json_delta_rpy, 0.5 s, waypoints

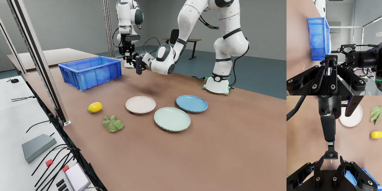R 429 -61 257, -1 0 -100, 100 1 -1, 66. L 429 -20 251, 0 -100 0, -1 0 100, 18. Camera 1082 696 479, -64 -59 -49, -67 74 0

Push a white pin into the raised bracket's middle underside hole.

{"right": {"position": {"x": 0.7, "y": -0.5, "z": 0.0}, "rotation": {"roll": -0.3, "pitch": -0.4, "yaw": 0.0}, "grip": 0.93}, "left": {"position": {"x": 2.9, "y": 4.9, "z": -2.7}, "rotation": {"roll": 0.2, "pitch": 0.3, "yaw": 0.4}, "grip": 0.00}}
